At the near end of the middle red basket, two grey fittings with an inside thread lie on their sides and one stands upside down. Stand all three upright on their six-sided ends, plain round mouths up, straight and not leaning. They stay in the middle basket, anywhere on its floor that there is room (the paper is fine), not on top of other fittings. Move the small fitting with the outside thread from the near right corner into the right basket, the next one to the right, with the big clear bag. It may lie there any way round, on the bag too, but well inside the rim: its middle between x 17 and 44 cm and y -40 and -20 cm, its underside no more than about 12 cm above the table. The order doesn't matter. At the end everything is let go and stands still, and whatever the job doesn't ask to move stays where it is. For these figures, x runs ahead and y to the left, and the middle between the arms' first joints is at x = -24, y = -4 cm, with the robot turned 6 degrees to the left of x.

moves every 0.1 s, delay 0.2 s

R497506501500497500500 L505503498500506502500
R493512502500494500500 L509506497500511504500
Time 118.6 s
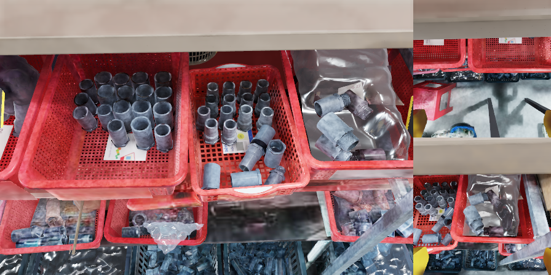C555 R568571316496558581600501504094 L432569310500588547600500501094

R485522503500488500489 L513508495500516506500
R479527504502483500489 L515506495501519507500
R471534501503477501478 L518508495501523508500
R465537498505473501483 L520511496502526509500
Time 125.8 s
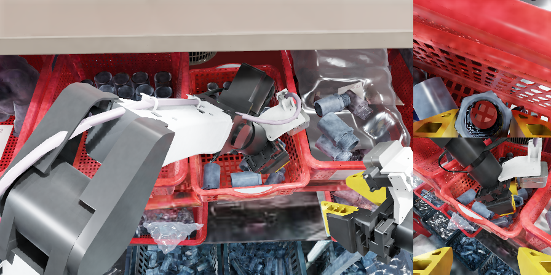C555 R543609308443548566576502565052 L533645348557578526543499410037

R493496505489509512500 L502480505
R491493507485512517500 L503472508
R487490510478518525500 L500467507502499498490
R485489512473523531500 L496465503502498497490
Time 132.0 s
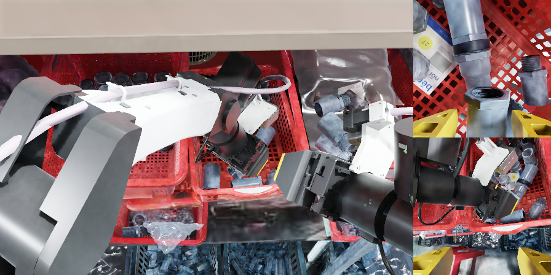C555 R529600312459559569585552506052 L517644342535592517572485433042

L504502503
L503498503
L503497503
L502498503
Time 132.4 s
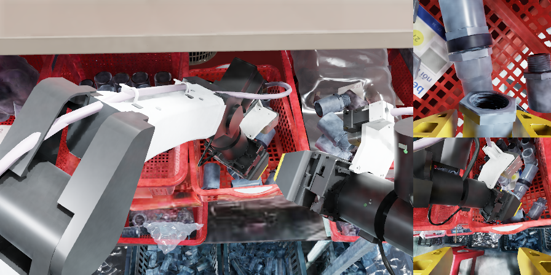C555 R529600312459559569585552506052 L518647342534593515573484434042

L502498503
L502499502
L501499501
hold
hold
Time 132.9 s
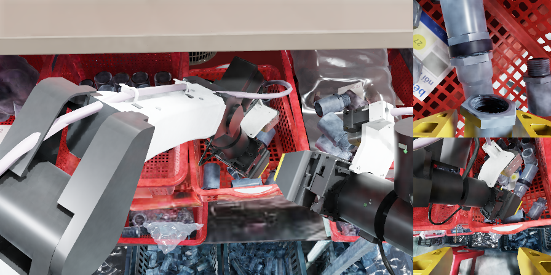C555 R529600312459559569585552506052 L518647343535592516573484434042

L500500500500500500491
L500500500500500500491
L500500500500500500482
L500500500500500500485
L500500500500500500487
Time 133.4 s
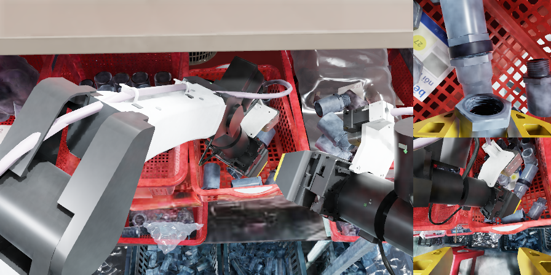C555 R529600312459559569585552506052 L518647343535592517573484434034

L500500500500500500491
R498498500502498497500 L499495499500500500491
R497497501503496494500 L498491499500500500491
R494494501505491487500 L497481498503502497490
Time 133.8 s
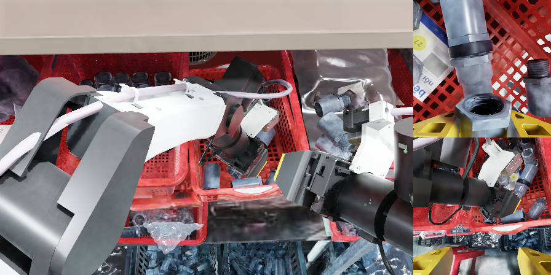C555 R529600312459559569585552506052 L518647343535592517573484434033

R491489503508487482500 L496471498507504494490
R485479505513480475500 L494463496511505490490
R482471507517476470500 L494459494513507487490
R480469507520470462500 L491462492512506486490
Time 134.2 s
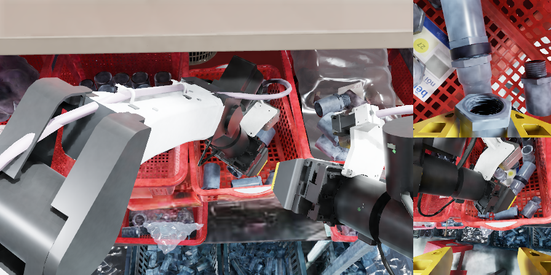C555 R529602311460563567589544512052 L518646343536591518573485434033

R479466508522465457500 L488469490509505485490
R478467509524462453500 L486474486503500483490
R478468509524460452500 L486475484498497480490
R478471509524459451500 L488475483489491477490
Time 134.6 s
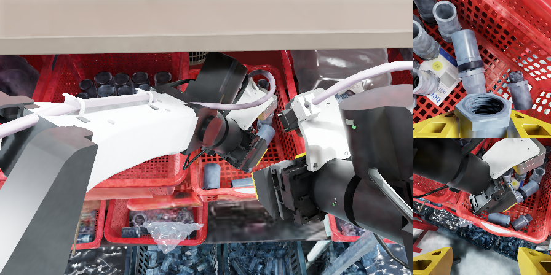C555 R521597312465570562588503547052 L518633343551580532568485428033

R478473510524458452500 L489475484481487474490
R476476513523460456500 L491476484474485472490
R474479516521463460500 L492478484470484472490
R474486520518471470500 L493478484466485472490
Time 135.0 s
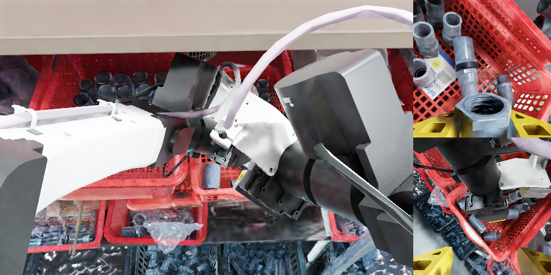C555 R513592313472573562550457575052 L515627341564570533570466437033

R475492523515478479500 L494477484464485471490
R481495520511486489500 L492474484460485470490
R485495515508492495500 L491472483456485469490
R489491509506496499500 L488467482450486468490
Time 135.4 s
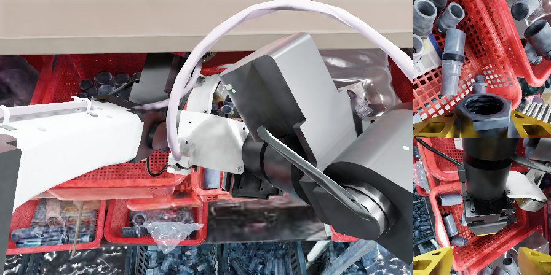C555 R507593319476573564511437576052 L513623340575560526566432466033

R492490505504498500500 L487464481445487466490
R493490503503498500500 L486461480444490467490
R493490503503499501500 L486460480445493469490
R493489503503499502500 L487463480450497473490
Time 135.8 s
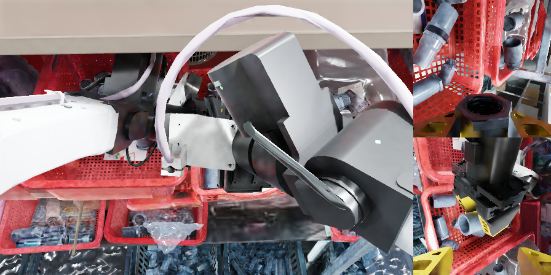C555 R505594321475572565505434575052 L509616339588545517543411515033

R493489503503499502500 L487465481456499476490
R493489503503499502500 L489470483465501481490
R494491502 L489476483471502485490
R497495501 L492483484480503490490
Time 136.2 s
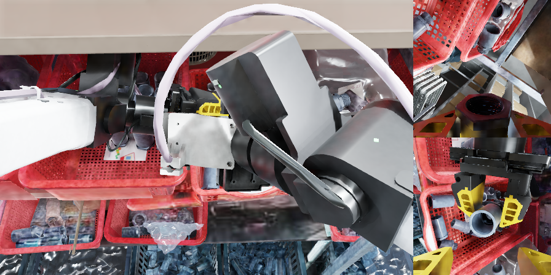C555 R504593321475571566505433574052 L505608337596527507518420557033

R499498500 L493487487488503493490
L494490489494502495490
L494491491496502496490
L494492491498502497490
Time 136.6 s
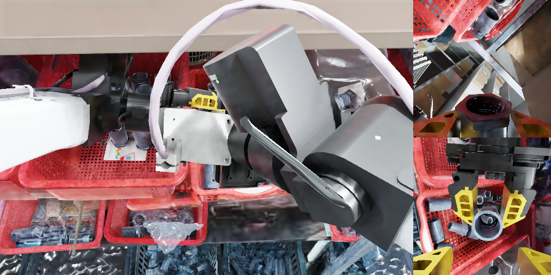C555 R503592322474570567505432573052 L505605335598520503512431571033

L494493492498502497490
L496493493500501497490
L497494494
L499497496
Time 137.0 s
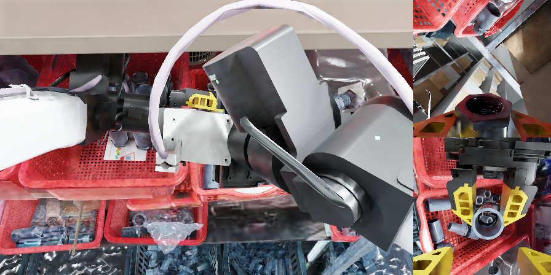C555 R503592322474570567505432573052 L504604334598518501512433573033

hold
hold
L500502500
hold
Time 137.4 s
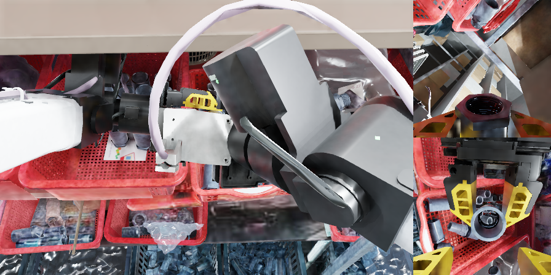C555 R503592322474570567505432573052 L503602333599517501511432572033

hold
hold
hold
R498501502
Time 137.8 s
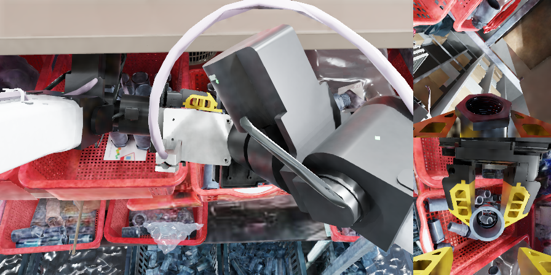C555 R503592322474570567505432573052 L503603333599517501511432573033

R496502504
R495504505
R494506506500499499500
R495506506
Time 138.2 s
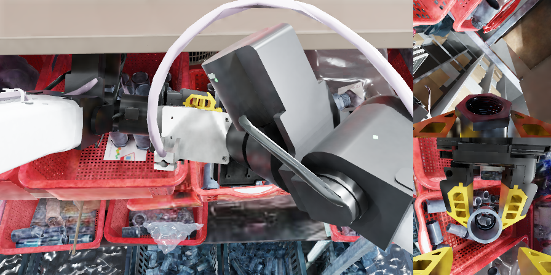C555 R503592322474569567506431573052 L503603333599516501511432573033

R495507507
R496509507
R497510508
R498510508
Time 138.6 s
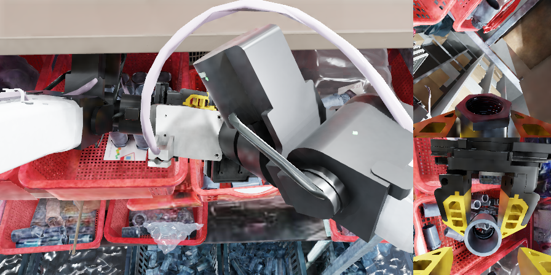C555 R501593324473569568505431572052 L503603333599516501511432573033

R499512508
R500511506
R501509504
R502508502
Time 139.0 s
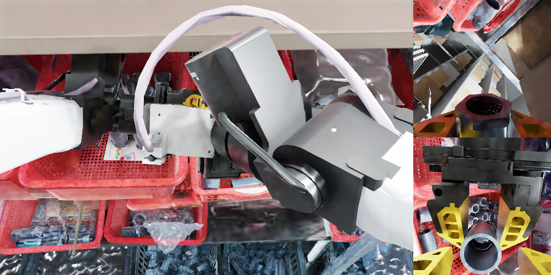C555 R499594326473568568505430572052 L503603333599516501511432573033

R502507502
R503506502498500499491
R503507501498500499491
R503505501498500499482
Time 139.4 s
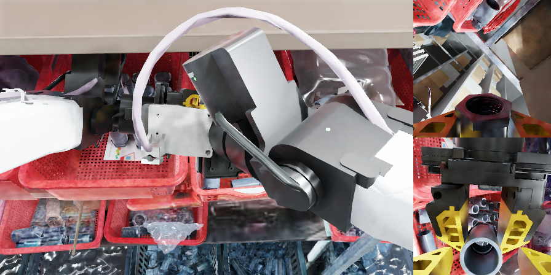C555 R498595327473568568504430572050 L503603333599517501511432573033

R503504501499500499482
R502503500499500500484
R502502501499501500487
R502502500499501500491
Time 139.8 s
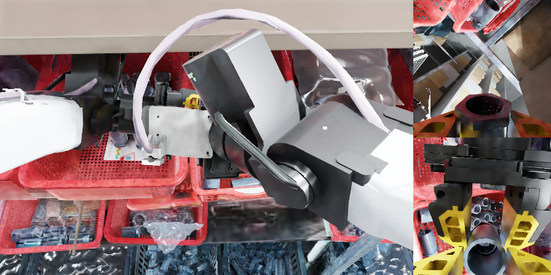C555 R499596327473569567503431572033 L503603333599517501511432573033

R502502500500501500491
R502501500500501500491
R502502500
R502502500
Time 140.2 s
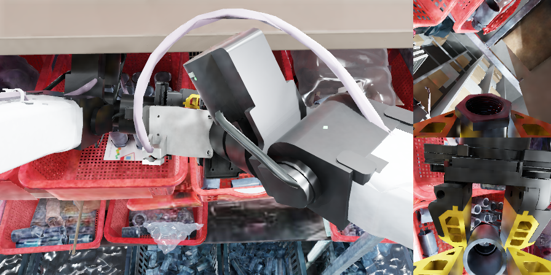C555 R499596327473569567503431572033 L503603333599517502511432573033

hold
R501502500
R501502500
hold
R501502500
R501502500
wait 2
L500499499500501500516
L501499499500501500516
L501498500501501499510
R498497499 L500498502
R504499499 L496498502
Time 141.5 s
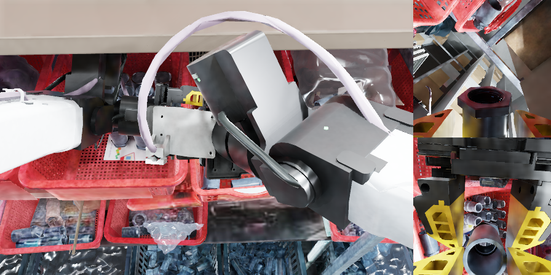C555 R500597327474570567504432573033 L503603333599517500511433573047

R511500499 L492499502
R524502496498503503490 L489501502503499502500
R533499494497506508490 L487500505508500503500
R543497488494513517490 L495506506521502508500
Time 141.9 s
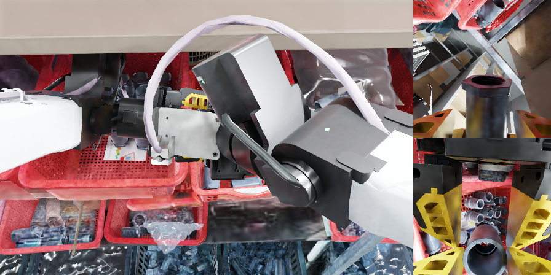C555 R503600328476571566505433574033 L502604331599517499512435575047

R550500482491520525490 L503513509534504512500
R555506473488527533490 L510521511544505517500
R557510467486532539490 L515524513547505520500
R551512463487535543490 L519522513548506521500
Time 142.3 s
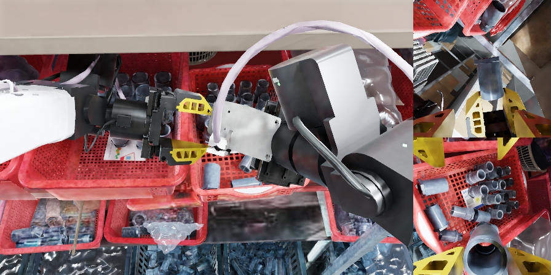C555 R521602326480572567530440574033 L500606331597523500518424563047

R543512462489535544490 L517519514547506521500
R529512466492530541490 L515518513546507522506
R520510471494526537490 L514516513547507522506
R508507478495518530490 L513515514547508522506
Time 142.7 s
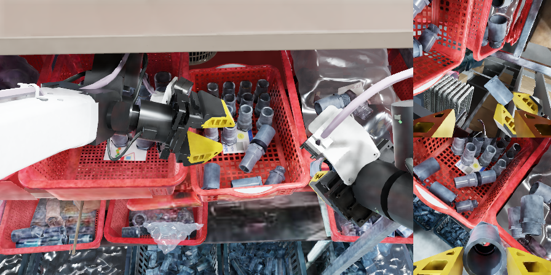C555 R543607315482572567577468555033 L507611333592538506536409521048

R502505484497512524490 L511516513545508522500
R496501490499505516490 L507520511542509524505
R493499494499501510490 L505522510541510525500
R492497497500498506490 L503525510540511527500
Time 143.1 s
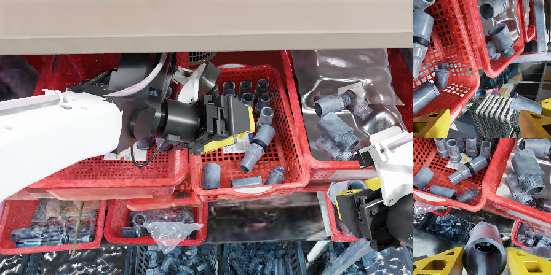C555 R551610309480569569594493534033 L513614336585549516552418475056

R493497497500497504490 L501527511538512529500
R493497497500497503490 L500533511532512531506
R494497497500497502490 L498538512528512533506
R495496499501498502490 L499542513517508532505
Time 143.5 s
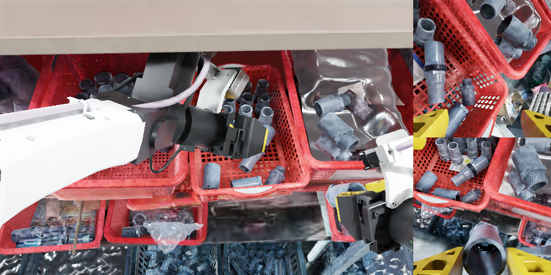C555 R550610309478569569595498532033 L517618337578558525560444444058

R496496500 L500541516510504530500
R497497500 L501535517501498526500
R499498500 L501532517495492522500
L501529515491487519500
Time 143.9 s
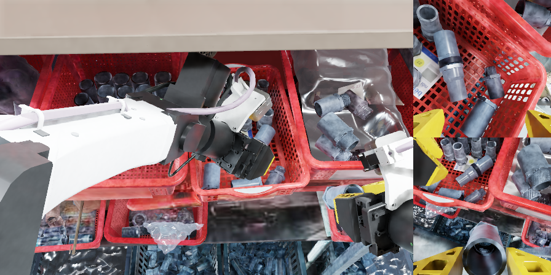C555 R549610308475569568594500534033 L518628337562574526564473428065

L501528514489483517500
L501526511488479516500
L501524510488477515500
L500522508488476514500
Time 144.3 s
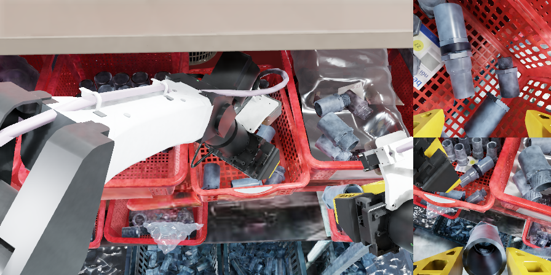C555 R549610308475568569594501534033 L520637339542589518573478436065

L499521508489475514500
L498520507490475514500
L498519505490476514500
L497517504490476514500
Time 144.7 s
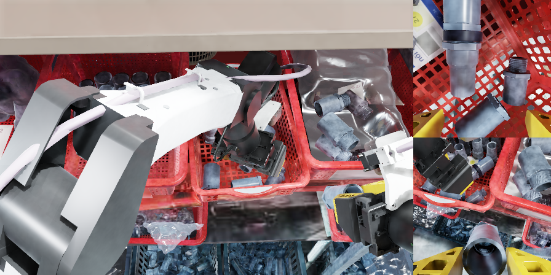C555 R549610308475568569594501534033 L521641339529595511585479451065

L496515503491476513500
L495512503492477512500
L494510502492477511500
L494509501493479510500
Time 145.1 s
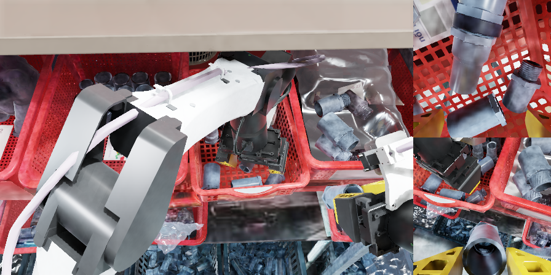C555 R549610308475568569594501534033 L521644338517599501595484472065

L493509501494481509500
L494510502496486507500
L495511503499490506500
L495512502500494505500
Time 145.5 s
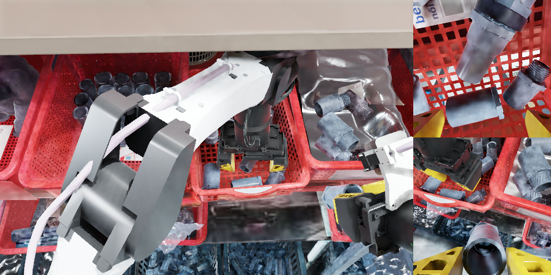C555 R549610308475568569594501534033 L520643337510599492599489493065

L495512502500496505500
L494512501500497505500
L494512501500497505500
L495511501500497505500
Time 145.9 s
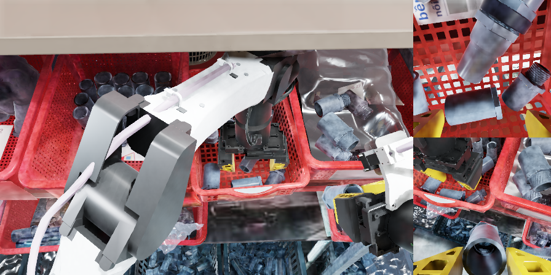C555 R549610308475568569594501534033 L520643337510599492599490497065

L495509501500498504500
L497505502
L499500502
L500498501
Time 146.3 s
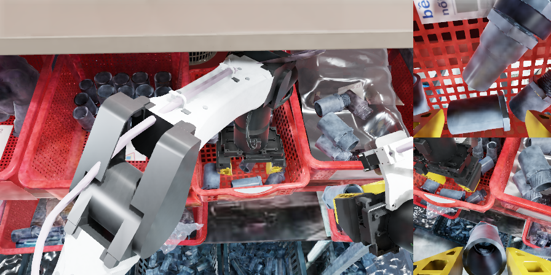C555 R549610308475568569594501534033 L519646337507599491600493500065

L500498500
L501498501
L501498500
L501498500
